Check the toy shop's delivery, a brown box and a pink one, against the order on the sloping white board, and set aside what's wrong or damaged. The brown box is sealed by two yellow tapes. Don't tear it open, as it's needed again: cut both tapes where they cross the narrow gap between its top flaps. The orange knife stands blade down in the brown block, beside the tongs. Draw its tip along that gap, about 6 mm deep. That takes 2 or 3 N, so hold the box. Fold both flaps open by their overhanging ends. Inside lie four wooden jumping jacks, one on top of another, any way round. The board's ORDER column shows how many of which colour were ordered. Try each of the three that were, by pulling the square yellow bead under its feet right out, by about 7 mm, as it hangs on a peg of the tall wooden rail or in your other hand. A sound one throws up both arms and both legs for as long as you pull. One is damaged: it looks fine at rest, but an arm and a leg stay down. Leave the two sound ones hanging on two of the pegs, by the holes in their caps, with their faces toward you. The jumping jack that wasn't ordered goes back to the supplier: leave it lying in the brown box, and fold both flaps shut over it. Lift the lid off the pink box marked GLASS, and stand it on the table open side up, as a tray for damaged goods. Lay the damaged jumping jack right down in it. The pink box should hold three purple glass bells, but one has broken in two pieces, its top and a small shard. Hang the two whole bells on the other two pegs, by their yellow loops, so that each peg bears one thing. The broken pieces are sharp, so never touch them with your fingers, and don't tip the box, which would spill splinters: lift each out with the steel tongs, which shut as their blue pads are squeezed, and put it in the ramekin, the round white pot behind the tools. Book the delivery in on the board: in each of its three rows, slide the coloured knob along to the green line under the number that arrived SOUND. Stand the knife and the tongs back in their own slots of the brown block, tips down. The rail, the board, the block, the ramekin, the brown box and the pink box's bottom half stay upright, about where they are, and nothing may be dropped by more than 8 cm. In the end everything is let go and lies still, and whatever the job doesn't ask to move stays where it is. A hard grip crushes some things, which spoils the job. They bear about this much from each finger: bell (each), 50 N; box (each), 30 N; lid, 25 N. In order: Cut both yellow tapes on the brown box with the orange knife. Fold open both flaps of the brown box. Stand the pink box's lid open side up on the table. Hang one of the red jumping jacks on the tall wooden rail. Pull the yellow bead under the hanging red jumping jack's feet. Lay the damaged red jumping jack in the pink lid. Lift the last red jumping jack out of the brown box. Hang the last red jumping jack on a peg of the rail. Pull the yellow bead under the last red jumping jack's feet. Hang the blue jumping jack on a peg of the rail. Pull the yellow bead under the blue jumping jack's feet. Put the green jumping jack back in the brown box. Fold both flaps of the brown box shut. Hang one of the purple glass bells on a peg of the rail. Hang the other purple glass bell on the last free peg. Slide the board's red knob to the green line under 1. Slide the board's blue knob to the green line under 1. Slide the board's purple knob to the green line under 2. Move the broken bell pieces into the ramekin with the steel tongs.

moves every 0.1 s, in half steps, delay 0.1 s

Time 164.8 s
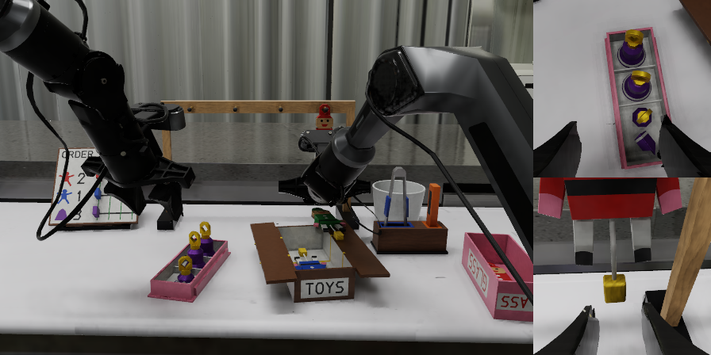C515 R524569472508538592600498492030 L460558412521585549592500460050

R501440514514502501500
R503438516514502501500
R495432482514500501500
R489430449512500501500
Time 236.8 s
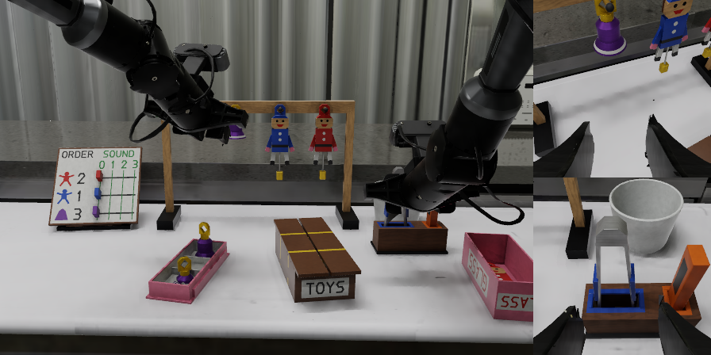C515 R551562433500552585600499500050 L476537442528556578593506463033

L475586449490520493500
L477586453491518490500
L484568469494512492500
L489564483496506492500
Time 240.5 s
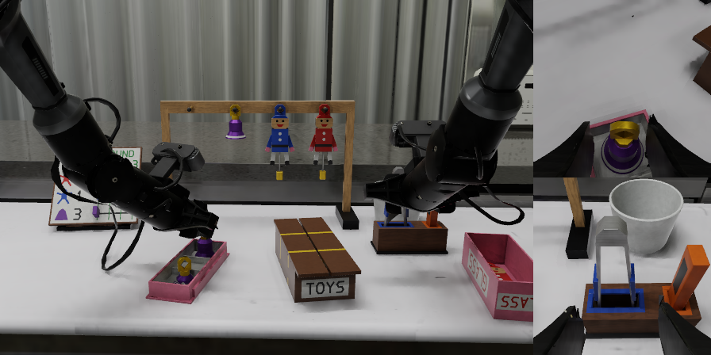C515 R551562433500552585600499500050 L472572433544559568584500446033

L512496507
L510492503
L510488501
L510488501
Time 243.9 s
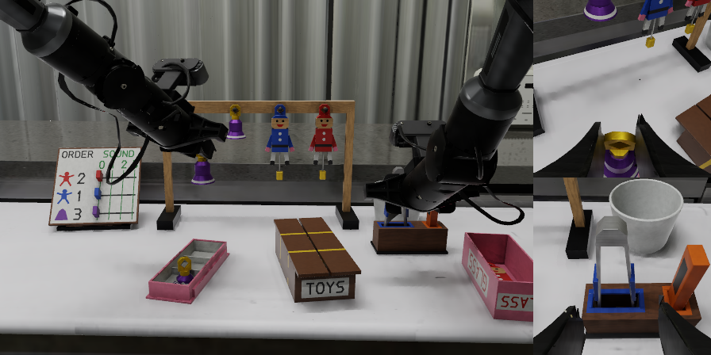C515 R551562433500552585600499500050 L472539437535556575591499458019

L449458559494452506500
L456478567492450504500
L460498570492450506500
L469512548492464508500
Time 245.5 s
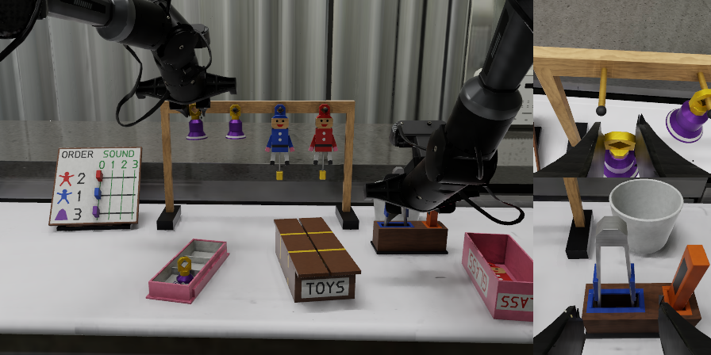C515 R551562433500552585600499500050 L466529463503557582600496499019

L476506507499496510500
L478506503499496510500
L478504503498496508500
L478504503498494508500
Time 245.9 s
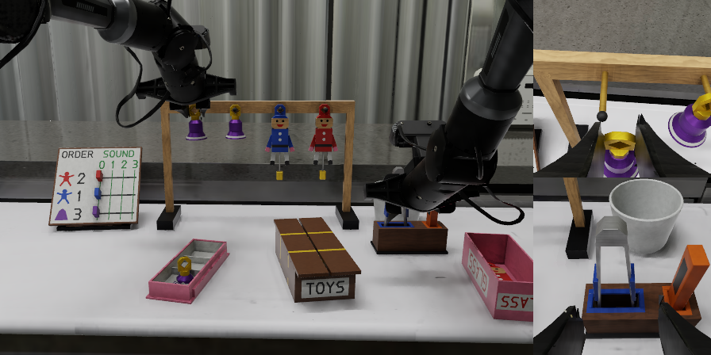C515 R551562433500552585600499500050 L466529464503557582600496499019

L478504503498496508500
L480504503498496508500
L486502503500498506500
L492500500
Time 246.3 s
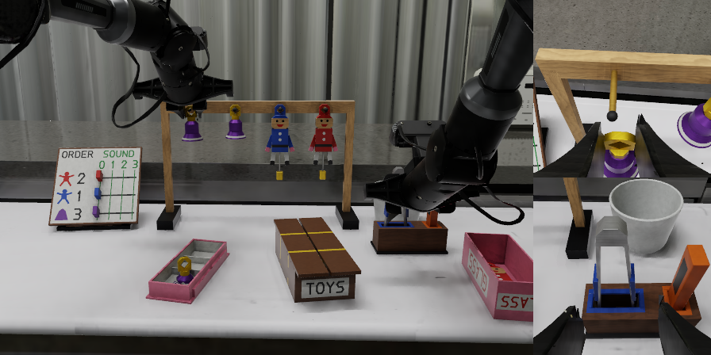C515 R551562433500552585600499500050 L464530464501558582600498500019

hold
hold
hold
hold
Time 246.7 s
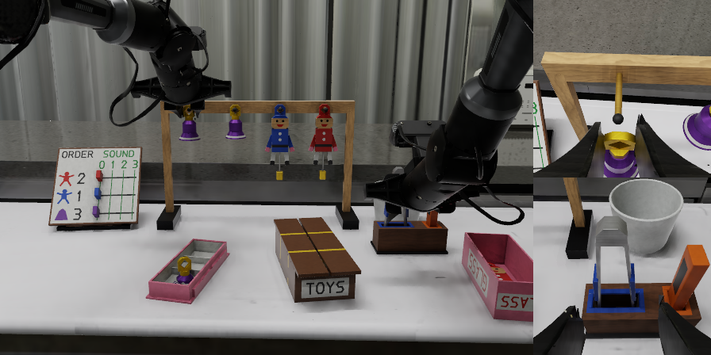C515 R551562433500552585600499500050 L463530465500557582600500500019

hold
hold
hold
hold
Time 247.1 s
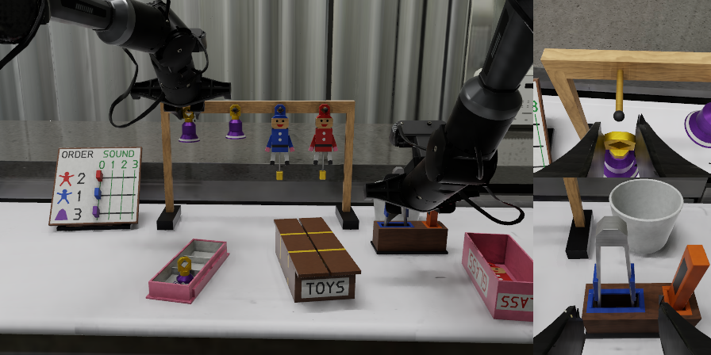C515 R551562433500552585600499500050 L463530464500558582600500500019

L502496500
L500490508
L499484514
L499486520
L497496520
L497506522
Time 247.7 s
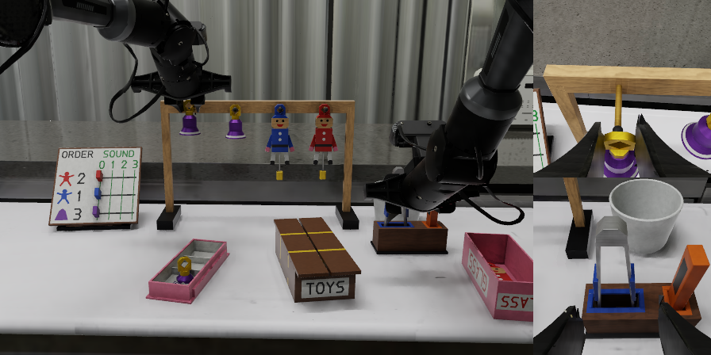C515 R551562433500552585600499500050 L463528466500557582600500500019

L497502524
L499498520
L501496520
L501494520
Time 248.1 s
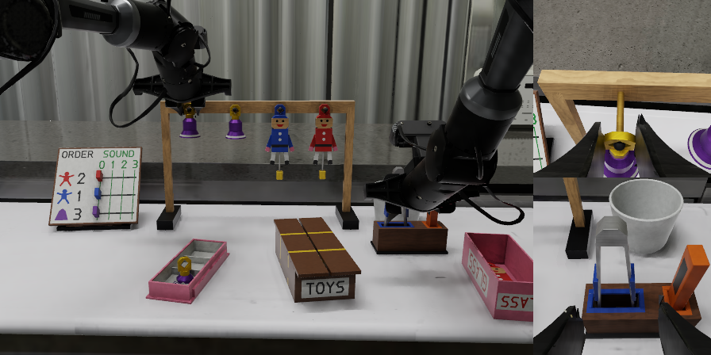C515 R551562433500552585600499500050 L463529469499558582600501501019

L501496520
L501498514
L500498508
L502498504
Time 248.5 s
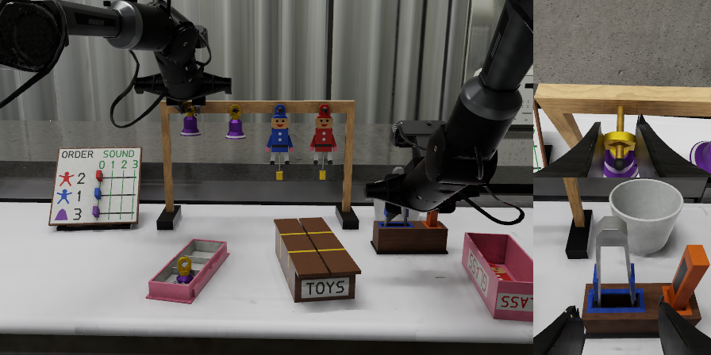C515 R551562433500552585600499500050 L463529472499557582600501500019

L502498504
L502498502
L502498502
hold
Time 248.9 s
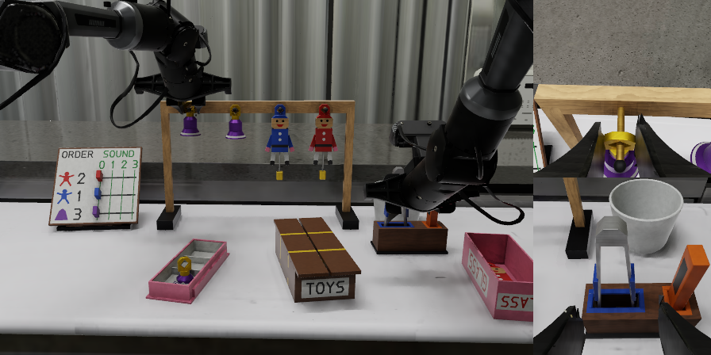C515 R551562433500552585600499500050 L462529472499558582600501501019

hold
hold
hold
hold
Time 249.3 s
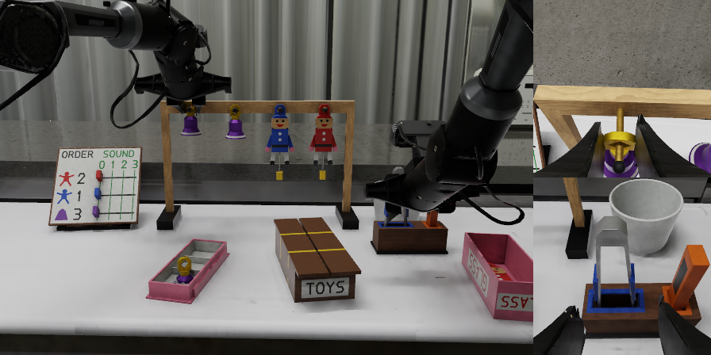C515 R551562433500552585600499500050 L463529472500558582600500500019

L500498502500498500515
L500500502500498500515
L500500500500500500510
L500506498
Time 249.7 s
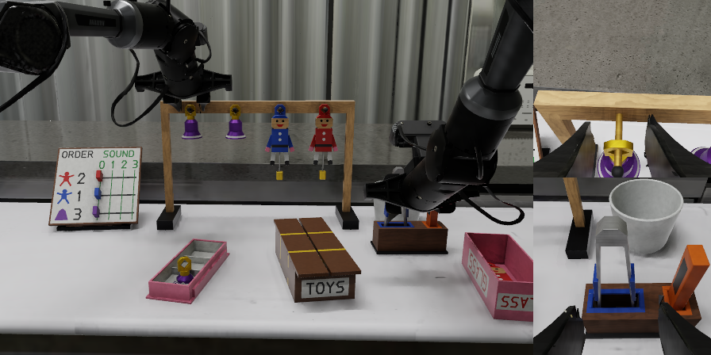C515 R551562433500552585600499500050 L463528473500557582600499501032

L500508498
L500506498
L500504498
L502496470
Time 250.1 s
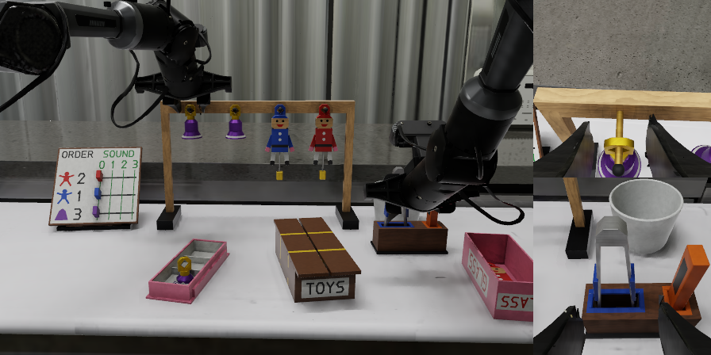C515 R551562433500552585600499500050 L463529472500558582600500501033

L507488440
L507480450
L499478454504506496495
L479490455502510494495
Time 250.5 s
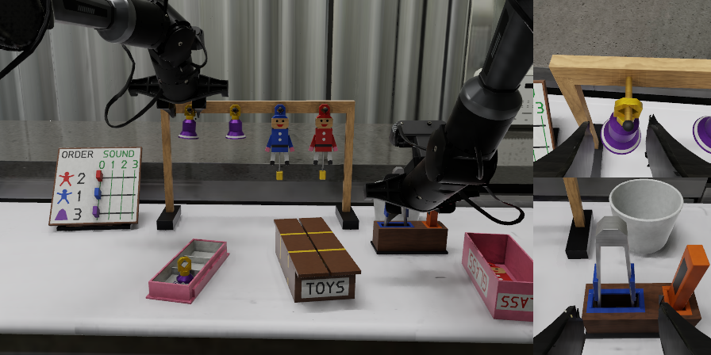C515 R551562433500552585600499500050 L462529465498559580600501501032

L456514470500512492490
L438528493499512490490
L432536508497514488490
L433540512501510488490
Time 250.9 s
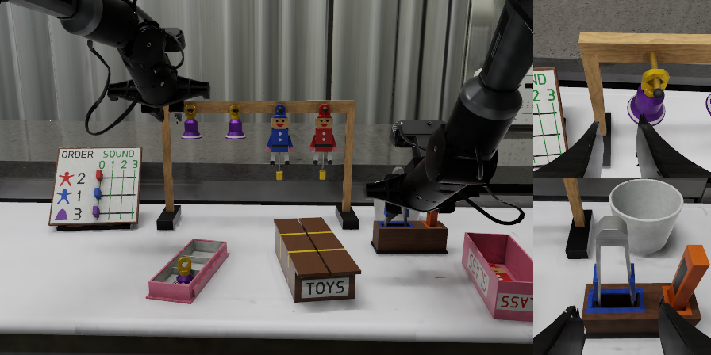C515 R551562433500552585600499500050 L454532461505560580600498495020

L435540514505508488491
L439536513509504485493
L439534515513502487495
L437534516515498489495
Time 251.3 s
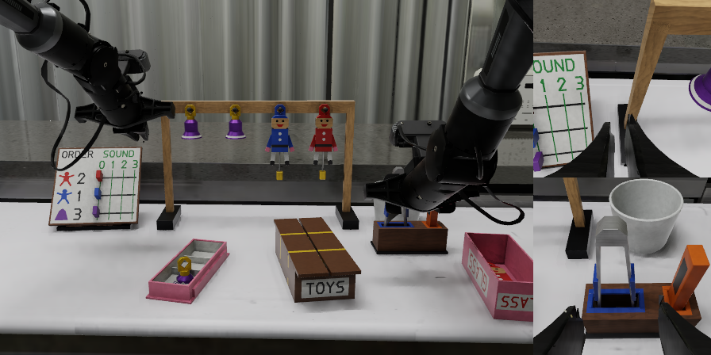C515 R551562433500552585600499500050 L441540462511561579599494491005

L437532518517494489500
L433532520520488493500
L437532520520488495500
L455528517514488497500
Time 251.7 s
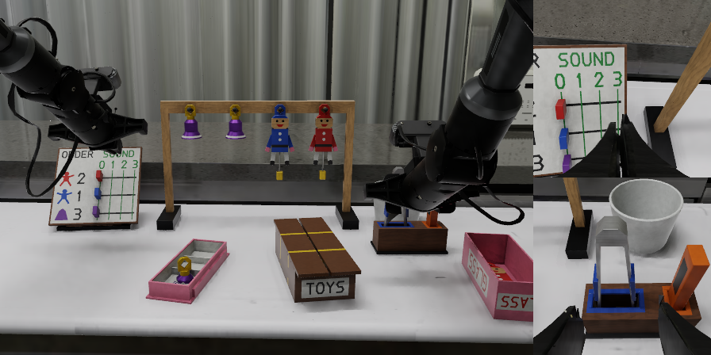C515 R551562433500552585600499500050 L430546463510555583599493492000

L455530517512484499500
L461524514512484499500
L459524514512484501500
L457526514510484503500
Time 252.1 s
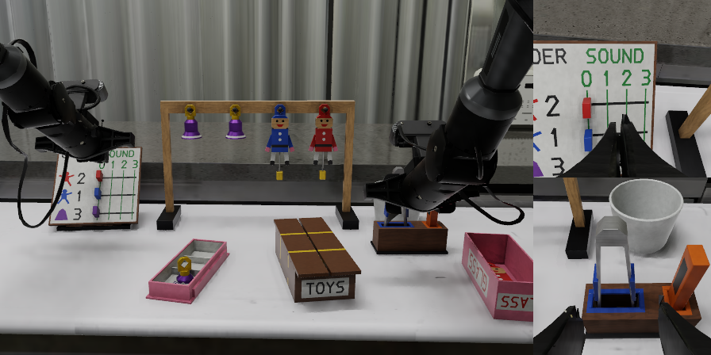C515 R551562433500552585600499500050 L424550464505550586600496496000

L457524514510484503500
L461522512510484501500
L466518510508486500500
L470516510508486500500
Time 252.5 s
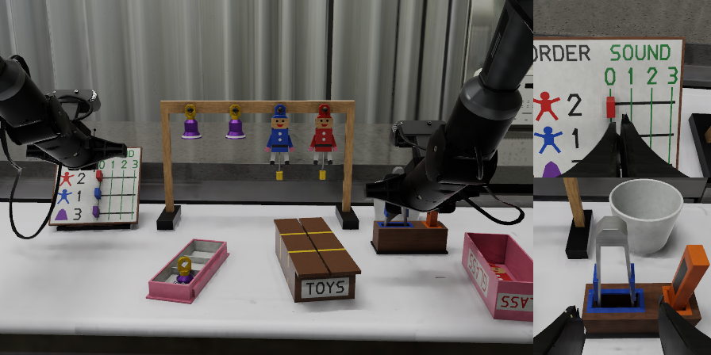C515 R551562433500552585600499500050 L419553465500548588600499500000

L472514508508488500500
L472514508506488502500
L472516508506488502500
L474514507506488500500
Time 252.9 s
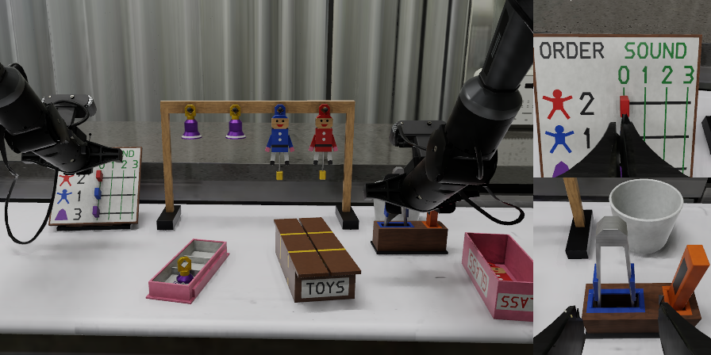C515 R551562433500552585600499500050 L417554465497546589600501503000

L480510507506490498500
L484508505504492498500
L486506505504492498500
L488506505504492498500
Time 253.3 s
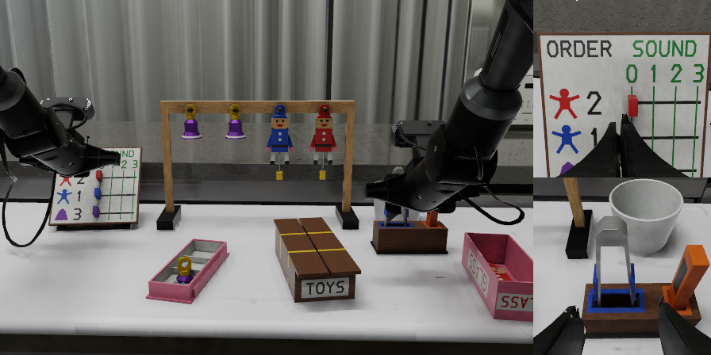C515 R551562433500552585600499500050 L416555465495545589600502504000

L488506505504492496500
L490504505504494498500
L494502502
hold
